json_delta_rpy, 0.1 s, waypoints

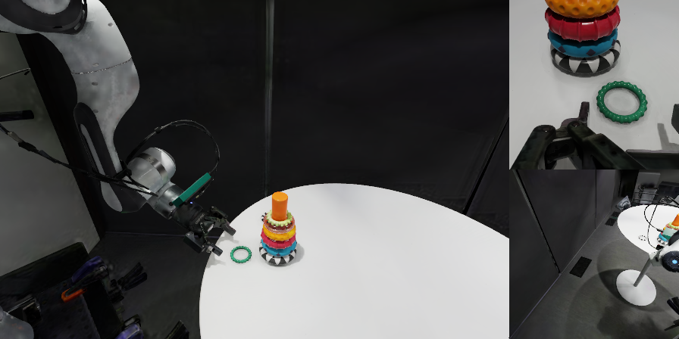R 487 -61 36, 36 -79 -50, -91 -42 1, 79. Camera 186 -484 542, 61 63 -47, 72 -70 -1

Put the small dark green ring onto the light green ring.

{"arm": {"position": {"x": 11.4, "y": -23.4, "z": -16.3}, "rotation": {"roll": 0.3, "pitch": 0.1, "yaw": -0.1}}}
